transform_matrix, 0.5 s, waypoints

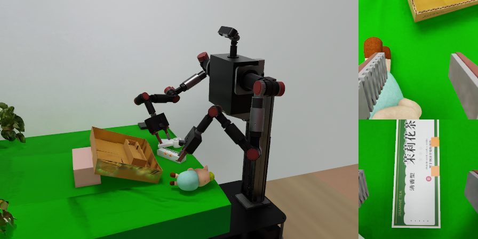R 402 -70 105, -28 46 -85, 85 53 1, 69. L 426 270 153, 51 -20 -83, -35 -94 1, 45. Camera 946 1677 905, -32 -88 -34, -94 34 0
right matrix: -0.447 0.851 -0.275 0.402 0.718 0.525 0.457 -0.070 0.534 0.007 -0.846 0.105; gripper: 0.069
left matrix: 0.783 -0.350 0.514 0.426 -0.287 -0.937 -0.200 0.270 0.551 0.009 -0.834 0.153; gripper: 0.045

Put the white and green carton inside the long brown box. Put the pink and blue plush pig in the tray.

right matrix: -0.448 0.852 -0.272 0.381 0.722 0.524 0.452 -0.036 0.527 0.006 -0.850 0.042; gripper: 0.070
left matrix: 0.778 -0.361 0.514 0.464 -0.301 -0.932 -0.200 0.319 0.551 0.001 -0.834 0.100
